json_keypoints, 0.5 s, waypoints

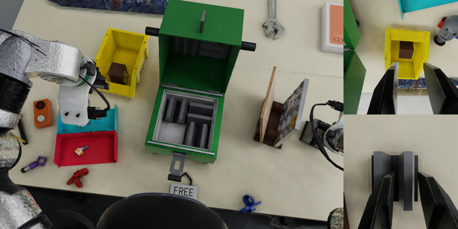R 350 -367 38, 47 -19 -86, -40 -92 -1, 22. L 347 190 191, 34 1 -94, 1 100 1, 24. Camera 81 -3 683, 40 4 -92, 11 -99 0
{"right": {"points": [293.8, -344.0, 141.7, 358.3, -347.4, 38.4, 341.8, -385.7, 37.8]}, "left": {"points": [307.2, 188.8, 303.8, 347.6, 211.9, 190.9, 347.1, 167.4, 190.5]}}

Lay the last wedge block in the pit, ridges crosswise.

{"right": {"points": [295.4, -345.0, 139.3, 358.6, -349.3, 35.4, 342.9, -386.5, 35.2]}, "left": {"points": [307.5, 189.8, 303.9, 347.1, 212.0, 190.6, 346.5, 167.4, 190.5]}}
